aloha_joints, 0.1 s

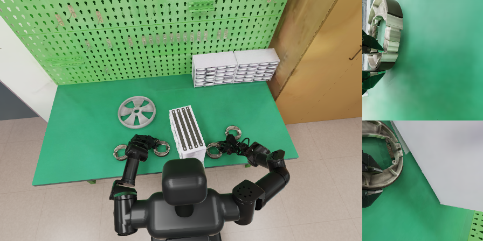R joints -58 -56 115 -70 -66 -25 23, 475 -265 24, 45 68 -57, 84 -55 0, 26. L joints -20 18 -17 -75 158 -24 67, 524 150 23, 25 -62 -74, 93 38 0, 24. Camera -119 5 1371, 52 -2 -85, -6 -100 -2
[-0.345, 0.309, -0.291, -1.314, 2.759, -0.413, 1.176, 0.23, -1.012, -0.978, 2.013, -1.215, -1.147, -0.441, 0.400, 0.24]

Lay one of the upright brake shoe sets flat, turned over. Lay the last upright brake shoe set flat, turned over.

[-0.349, 0.306, -0.293, -1.297, 2.760, -0.404, 1.171, 0.00, -0.998, -0.963, 2.012, -1.191, -1.151, -0.450, 0.406, 0.00]
